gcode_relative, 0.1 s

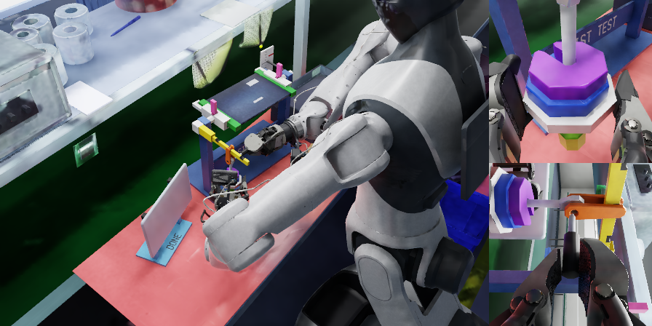R 345 173 254, 21 98 0, 0 0 100, 13. L 354 241 180, 67 -74 0, -74 -67 -4, 68. Camera -311 890 1140, 49 -52 -69, -73 -69 0

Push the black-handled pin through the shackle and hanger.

T1 G91 G1 X0.0 Y0.0 Z0.0 A0.0 B0.0 C0.0 S0.0
T2 G91 G1 X0.0 Y0.0 Z0.0 A0.0 B0.0 C0.0 S52.2
